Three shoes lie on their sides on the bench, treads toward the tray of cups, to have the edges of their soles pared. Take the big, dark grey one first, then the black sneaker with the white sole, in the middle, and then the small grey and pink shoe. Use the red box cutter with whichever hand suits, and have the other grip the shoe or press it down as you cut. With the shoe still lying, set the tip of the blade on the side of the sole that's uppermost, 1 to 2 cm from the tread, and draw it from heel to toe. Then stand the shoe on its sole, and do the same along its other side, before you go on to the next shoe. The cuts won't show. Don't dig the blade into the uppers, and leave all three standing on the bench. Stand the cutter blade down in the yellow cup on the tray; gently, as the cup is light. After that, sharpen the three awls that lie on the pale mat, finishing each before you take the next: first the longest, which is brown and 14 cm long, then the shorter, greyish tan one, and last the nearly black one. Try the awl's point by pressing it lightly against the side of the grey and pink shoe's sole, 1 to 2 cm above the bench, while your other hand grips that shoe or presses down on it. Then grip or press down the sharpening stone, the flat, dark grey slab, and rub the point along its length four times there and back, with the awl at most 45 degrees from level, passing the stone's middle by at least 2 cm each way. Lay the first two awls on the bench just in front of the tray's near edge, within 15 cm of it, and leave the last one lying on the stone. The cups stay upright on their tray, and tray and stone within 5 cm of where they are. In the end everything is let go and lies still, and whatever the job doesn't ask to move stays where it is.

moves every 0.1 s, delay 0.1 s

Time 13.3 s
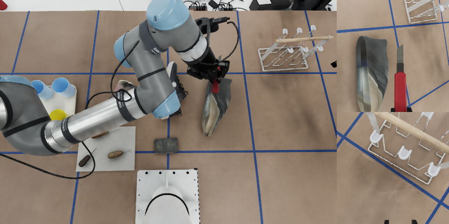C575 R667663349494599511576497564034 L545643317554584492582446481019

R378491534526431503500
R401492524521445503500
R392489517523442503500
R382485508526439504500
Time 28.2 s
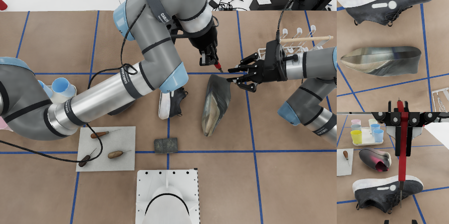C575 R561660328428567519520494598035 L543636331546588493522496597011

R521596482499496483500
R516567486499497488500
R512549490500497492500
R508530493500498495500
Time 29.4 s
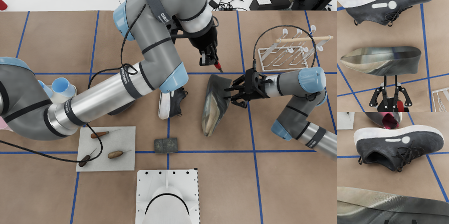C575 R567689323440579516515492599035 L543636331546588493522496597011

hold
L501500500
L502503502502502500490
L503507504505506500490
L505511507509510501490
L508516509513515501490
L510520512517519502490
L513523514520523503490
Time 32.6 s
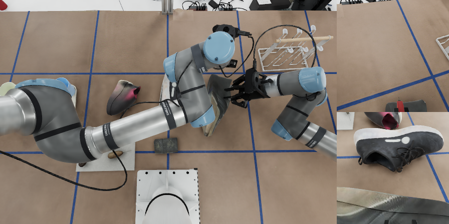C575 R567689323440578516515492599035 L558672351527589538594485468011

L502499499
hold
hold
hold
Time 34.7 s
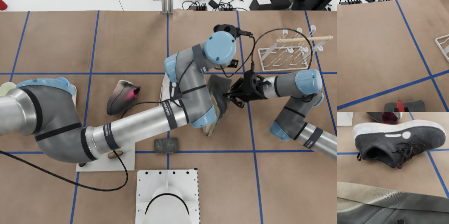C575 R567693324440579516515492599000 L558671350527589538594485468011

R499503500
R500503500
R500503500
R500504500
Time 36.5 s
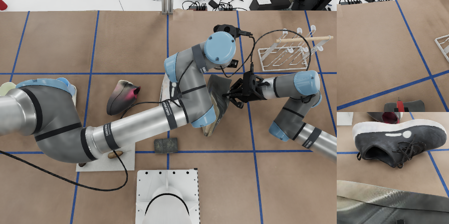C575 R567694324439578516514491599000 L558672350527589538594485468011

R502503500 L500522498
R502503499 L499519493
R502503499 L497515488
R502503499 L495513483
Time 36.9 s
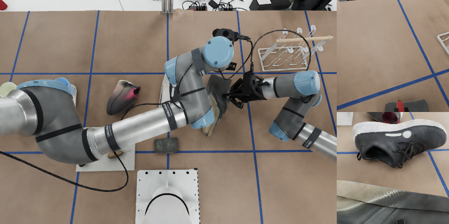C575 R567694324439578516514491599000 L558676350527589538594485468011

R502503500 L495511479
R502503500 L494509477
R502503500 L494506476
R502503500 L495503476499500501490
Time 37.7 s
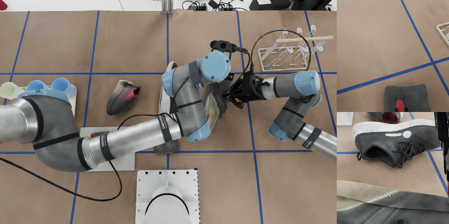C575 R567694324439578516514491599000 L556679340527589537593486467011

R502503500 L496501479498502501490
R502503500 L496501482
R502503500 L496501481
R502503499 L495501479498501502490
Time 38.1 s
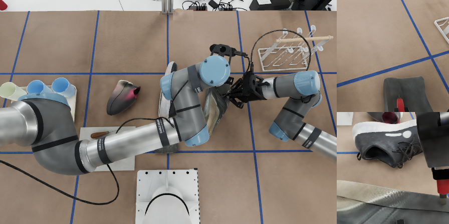C575 R567694324439578516514491599000 L555679336527590536593486466011

R502503499 L495501477497501502490
R502503499 L495501476496501503490
R502503500 L495501476494501503490
R502503500 L495501476493501503490
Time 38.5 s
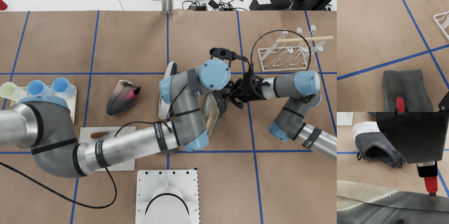C575 R567694324439578516514491599000 L554678331526591534593486466011

R502503500 L495500475493501503490
R502503500 L495500475493501502490
R502503499 L495499475493501502490
R502503499 L495499475493501502490
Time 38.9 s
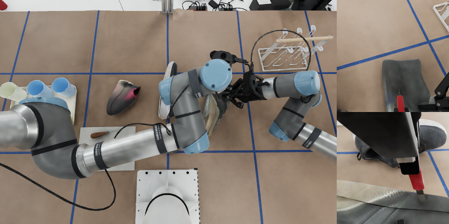C575 R567694324439578516514491599000 L553678325524593528593486466011

R502503499 L495499476493501503490
R502503500 L495499475493501503490
R502503500 L495499475493501503490
R502503500 L495499475493501503490
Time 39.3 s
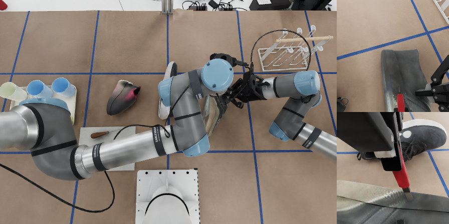C575 R567694324439578516514491599000 L552677320522595523593486466011

R502503500 L496498475493501502490
R502503499 L495498476493501502490
R502503499 L495498476493501502490
R502503499 L495498476493501503490
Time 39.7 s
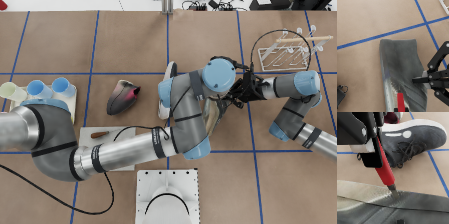C575 R567694324439578516514491599000 L551676315521596518593486466011

R502503500 L495498476493501503490
R502503500 L495499475493501503490
R502503500 L496498475492501503490
R502503500 L496497475493501502490
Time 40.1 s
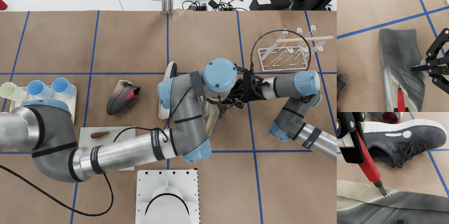C575 R567694324439578516514491599000 L550676310519597513593486466011

R502503500 L496497475493501502490
R502503500 L497496475493501502490
R502503499 L496497475494501502490
R502503499 L496498475494501502490
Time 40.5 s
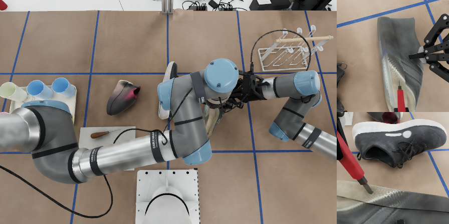C575 R567694324439578516514491599000 L549675305518598507593486466011

R502503499 L496498474494501502490
R502503500 L495499474495501502490
R502503500 L494501474495501502490
R502503500 L494502474495502502490
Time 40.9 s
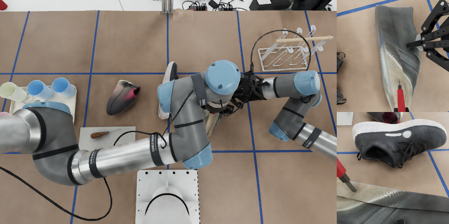C575 R567694324439578516514491599000 L548674298516599502593485466011

R502503500 L494503474496502502490
R502503500 L494504474496502502490
R502503500 L493505473496502502490
R502503500 L493505474496502502490
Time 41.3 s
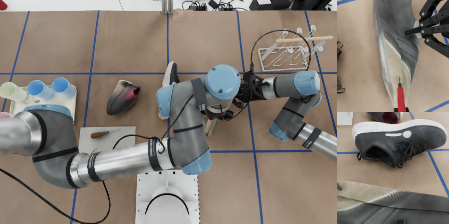C575 R567694324439578516514491599000 L546674293515599499593486465011

R502503500 L493506474496501501490
R502503500 L493507474496501501490
R502503499 L493508475495501502490
R502503499 L493509476494501502490
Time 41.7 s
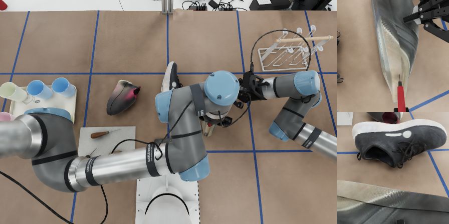C575 R567694324439578516514491599000 L545675287514599495592485465011

R502503500 L493509478492501503490
R502503500 L493509479490501503490
R502503500 L493510479492501502490
R502503500 L493511481494501502490
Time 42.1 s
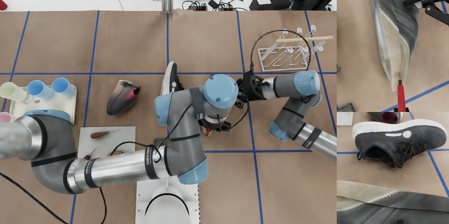C575 R567694324439578516514491599000 L544677282513599490592485465011

R502503500 L495501484497500501490
R502503499 L496492486
R502503499 L492475489
R502503499 L487461493
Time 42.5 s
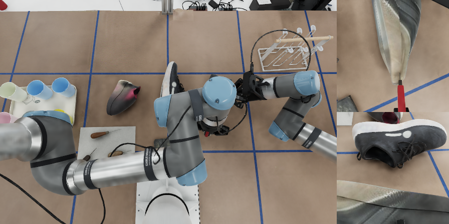C575 R567694324439578516514491599000 L542677278512598486592484465011

R502503499 L472454495493500495490
R502503499 L459450497487500490490
R502503499 L447449498481500485490
R502503499 L440449498477500481490
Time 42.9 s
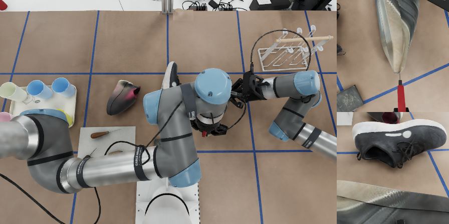C575 R567694324439578516514491599000 L537667277515597482592479466011

R502503499 L437448498475500479490
R502503499 L435447498475500478490
R502503499 L434447498474501478490
R502503499 L433447498474501478490
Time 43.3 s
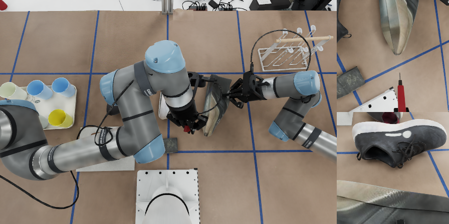C575 R567694324439578516514491599000 L523656277531588463587458473011

R502503499 L448459498480501483490
R502503499 L464471498487500489490
R502503499 L478483499492500494490
R502503499 L489491499496500497490
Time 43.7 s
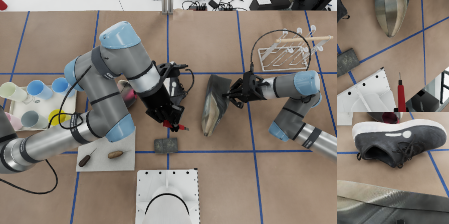C575 R567694324439578516514491599000 L509645276543574448579441481011

R502503499 L495496500
R502503499 L498498500
R502503499
R502503499
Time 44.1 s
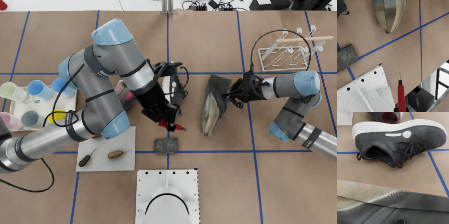C575 R567694324439578516514491599000 L508644276544572447578440482011

R502503499
R502503499
R502503499
R502496499
R502489499
R503487499502494496540
R503485499504487494540
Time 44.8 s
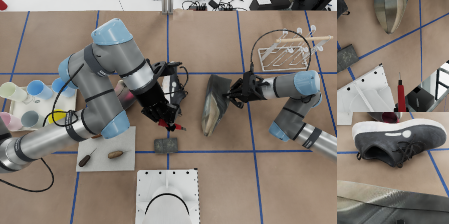C575 R567694323440578516514491599000 L508644276544572447578440483011

R503486500507481491540
R504488500509477489540
R503489500510475488540
R504490500510474488540
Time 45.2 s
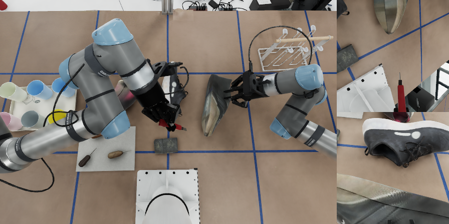C575 R568691323444582512500486599034 L508644276544572447578440482011

R504490500510474488540
R504490500510474488540
R504490500510474488540
R504490500510474488527
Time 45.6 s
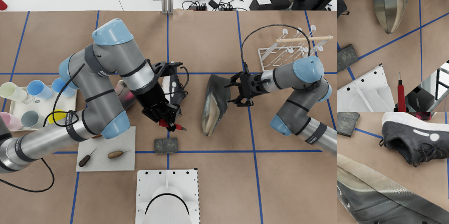C575 R569689323451587507474478594076 L508644276544572447578440482011

R504490500510473487513
R504490500510473487508
R504490500510473487500
R504490500510473487500
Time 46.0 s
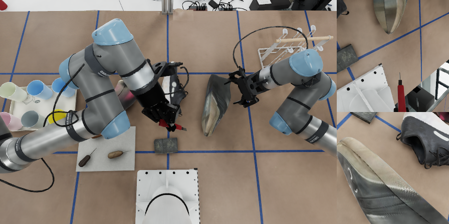C575 R570687323459591505455475585088 L508644276544572447578440482011

R504490501511473488500
R504490501511473488500
R504490501511473488500
R504490500510473487500
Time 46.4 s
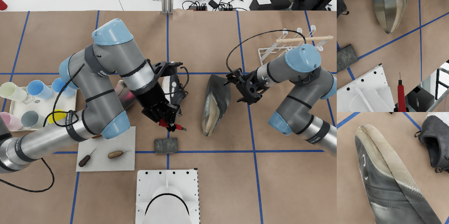C575 R571685323468595505432474568088 L508644276544572447578440482011

R503492500508480490500
R502494499505486493500
R500496499503492496500
R500498499501496498500
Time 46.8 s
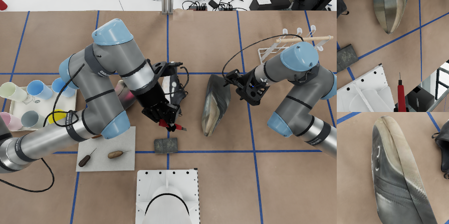C575 R572684323475597506421476556088 L508644276544572447578440482011

hold
hold
hold
hold
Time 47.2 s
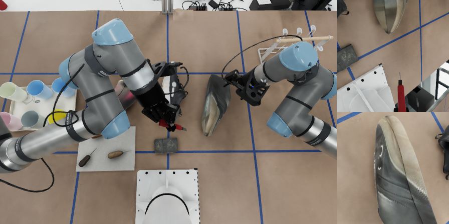C575 R572683323476597506419477554088 L508644276544572447578440483011

hold
hold
R489506487501494498500
R469517456502480492500
R453525425503466486500
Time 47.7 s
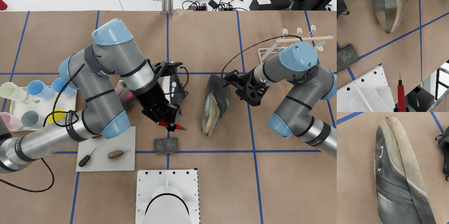C575 R570684321477597506417477551088 L508644276544572447578440482011

R451525416503462485500
R462519432502469488500
R476512454502479492500
R488506474501488496500
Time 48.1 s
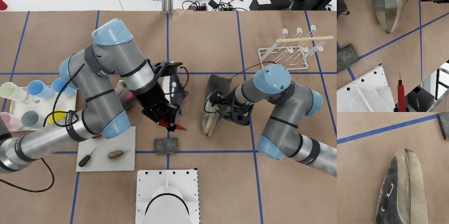C575 R559690303487599503404486525088 L508644276544572447578440483011

R494503488501494498500
R498502494500497499500
R499501498
hold
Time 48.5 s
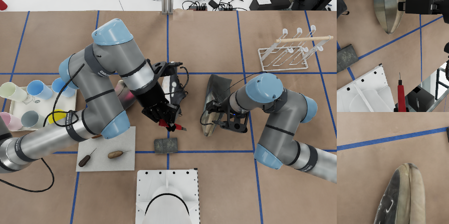C575 R558690300488599502403488520088 L508644276544572447578440483011

hold
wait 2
R500504501
R500508501
R500512501
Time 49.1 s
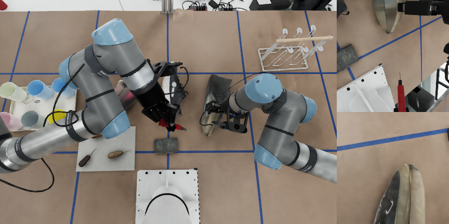C575 R558691300488599502403488520088 L508644276544572447578440483011

R499514500
R499516500
R499517500
R499518500
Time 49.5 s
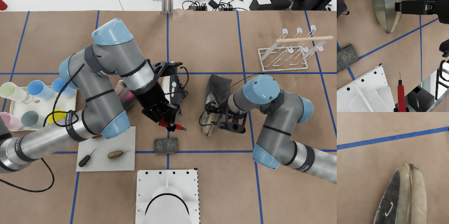C575 R558693300488599502403488520088 L508644276544572447578440483011

R499517500
R499514500
R499513500
R499512500
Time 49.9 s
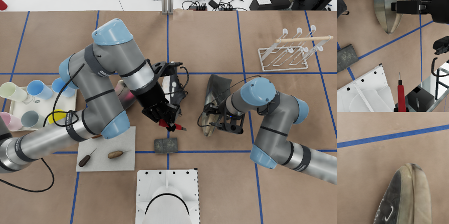C575 R557697300488599502403488520088 L508644276544572447578440483011

R498512500
R499511500
R499511500
R499510500
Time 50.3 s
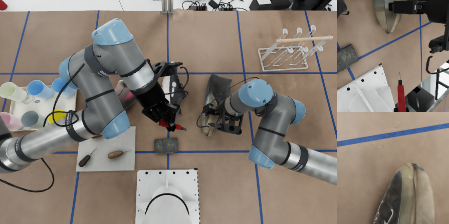C575 R557700300488599502403488520088 L508644276544572447578440483011

R499509500
R499508500
R499507500
R499507500
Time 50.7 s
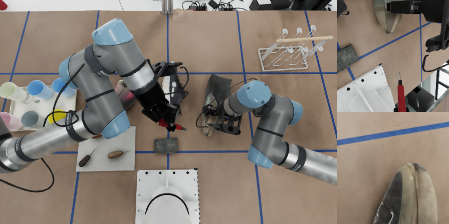C575 R557702300488599502403488520088 L508644276544572447578440483011

R499506500
R499506500
R499505500
R499505500
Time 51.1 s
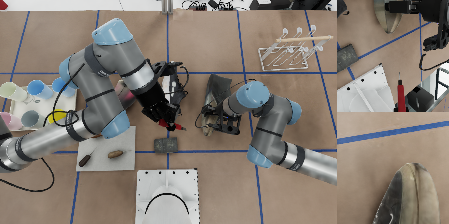C575 R557703300488599502403488520088 L508644276544572447578440483011

R500505500
R500505500
R500505500
R500505500
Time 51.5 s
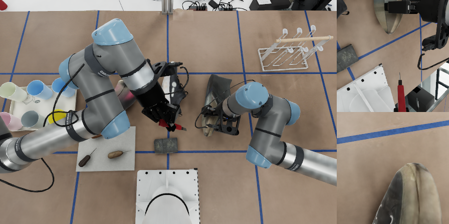C575 R556704300488599502403488520088 L508644276544572447578440483011

R500505500
R499505500
R499505500
R499504500
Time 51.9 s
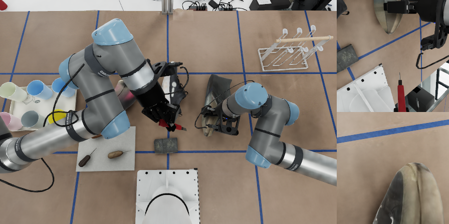C575 R556705300488599502403488520088 L508644276544572447578440483011

R500503500
hold
hold
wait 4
R500500500500500500460
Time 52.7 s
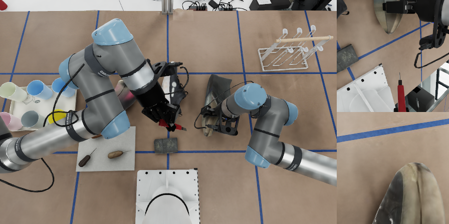C575 R556706301488599502403488520088 L508644276544572447578440483011

R500500500500500500460
R500500500500500500460
hold
R501500500500500500460
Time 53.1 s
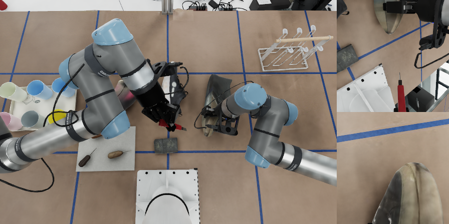C575 R556706301488599502403488520074 L508644276544572447578440483011

R501498499500500500460
R501498499500500500460
R501498499500500500460
R501498499
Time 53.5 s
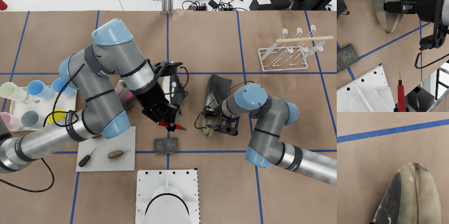C575 R557705300488599502403488520071 L508644276544572447578440483011

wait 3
R500495500
R499491500
R499479500
R499468500
R499470501500500500460
R499477501500500500460
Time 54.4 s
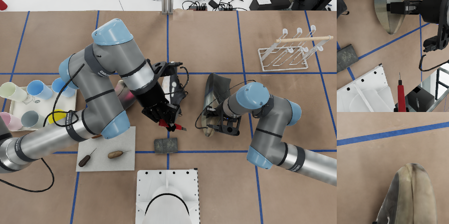C575 R557701300489599502403488520066 L508644276544572447578440483011

R499485501500500500460
R498491501500500501460
R498494501
R498496501
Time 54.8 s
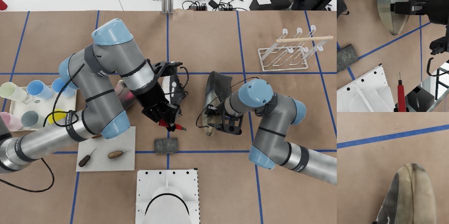C575 R557698300489599502403488520066 L508644276544572447578440483011

R498497501
R499498501
hold
hold
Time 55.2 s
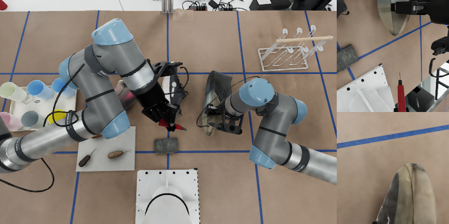C575 R556697300488599502403488520066 L508644276544572447578440483011

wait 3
R501500500500503499490
R502500501500506499490
R504499502500513499490
R505499504500519500490
